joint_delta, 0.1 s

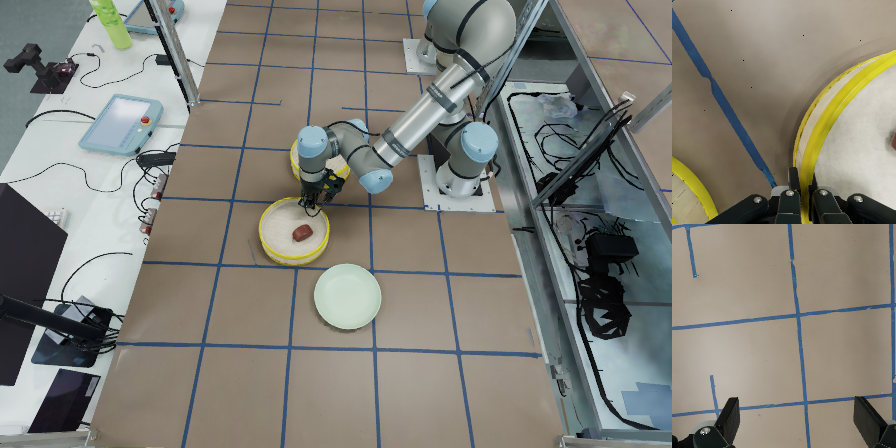R joints 92 -90 89 -91 -90 7, 496 -223 339, 0 0 -100, -9 -100 0, 89. L joints -59 -108 -116 -46 89 -120, 512 514 52, 0 0 -100, 50 87 0, 8. Camera 469 1130 1012, -3 -49 -87, -100 -2 5

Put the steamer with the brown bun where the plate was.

L500505502493500500528
